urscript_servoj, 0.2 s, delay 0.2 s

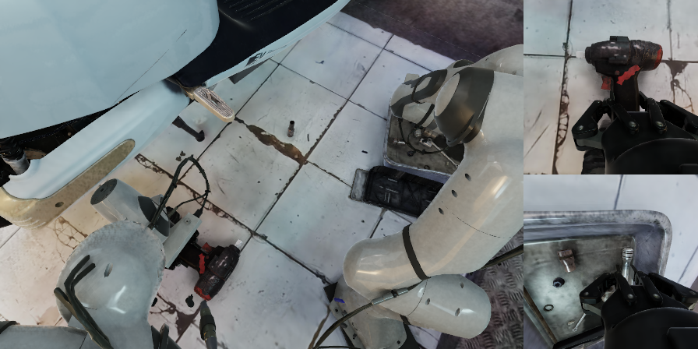R joints -44 33 0 -121 3 169 82, 457 -753 22, 20 -18 -96, 73 -63 27, 28. L joints 78 -21 -108 -153 -60 128 -15, 267 106 38, -35 -26 -90, -61 80 0, 56. Camera 52 -30 963, 38 -14 -92, -35 -94 0
servoj([-0.7733, 0.5683, 0.0016, -2.1164, 0.0523, 2.9572, 1.4389]) # right
rq_move(175) # right
servoj([1.3656, -0.3713, -1.8864, -2.6782, -1.0550, 2.2276, -0.2686]) # left
rq_move(93) # left

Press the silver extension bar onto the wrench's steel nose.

servoj([-0.7828, 0.5870, 0.0116, -2.1029, 0.0621, 2.9696, 1.4286]) # right
rq_move(254) # right
rq_move(209) # left
